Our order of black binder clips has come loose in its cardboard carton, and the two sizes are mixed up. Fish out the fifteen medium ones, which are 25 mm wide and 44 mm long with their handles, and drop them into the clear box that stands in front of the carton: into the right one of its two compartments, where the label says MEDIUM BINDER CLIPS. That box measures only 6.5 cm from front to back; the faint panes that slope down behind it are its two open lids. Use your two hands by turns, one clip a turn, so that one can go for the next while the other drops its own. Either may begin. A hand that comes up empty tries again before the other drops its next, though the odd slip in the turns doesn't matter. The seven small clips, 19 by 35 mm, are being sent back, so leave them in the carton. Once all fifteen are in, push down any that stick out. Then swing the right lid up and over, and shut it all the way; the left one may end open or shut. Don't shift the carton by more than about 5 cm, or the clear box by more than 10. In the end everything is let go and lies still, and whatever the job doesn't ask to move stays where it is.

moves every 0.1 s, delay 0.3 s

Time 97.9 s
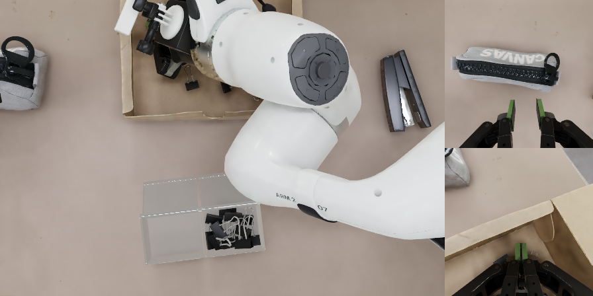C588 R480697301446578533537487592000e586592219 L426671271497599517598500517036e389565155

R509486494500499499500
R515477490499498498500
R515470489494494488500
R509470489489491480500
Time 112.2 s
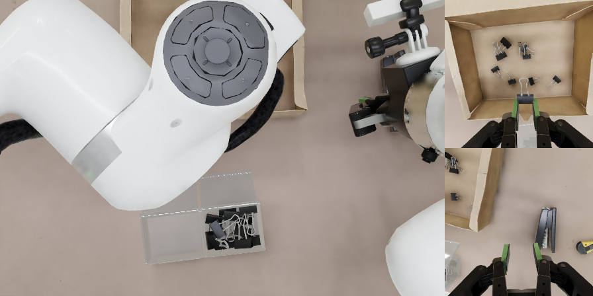C588 R553671270494598517594500533035e603563159 L502675277500599510600500502024e422573188

hold
R500501505499500500500 L497500490
R500502510498501500500 L494500481
R489504522495502501500 L487500457500498500490
R479506530494503501500 L483500442500497499490
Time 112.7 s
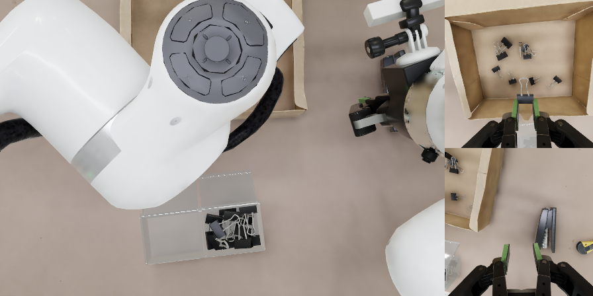C588 R554671270494598517594500533035e602563160 L501675277500600510600500503024e421573187

R456507535493504501500 L487505431500497499490
R440507534493505501500 L494509432500497499490
R427506531494504502500 L509516433499497500490
R429505532494504502500 L519519433
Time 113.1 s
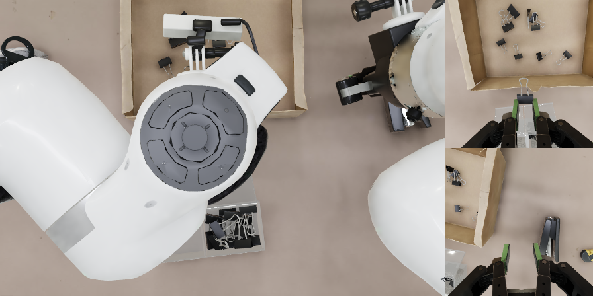C588 R548673279493599510595504530035e597564171 L497675258499600508600500505024e415568178

R430510522496503501500 L524518441500498499490
R427515513497502500500 L523516448500497499490
R432524505 L513509471
R439528504 L506504487
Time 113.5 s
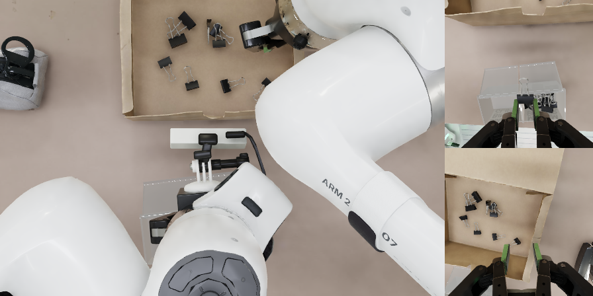C588 R523675290491599504597508525035e587571190 L499681234499600507600500508024e410566168

R462522504
R478514504
R495503504
R499501502
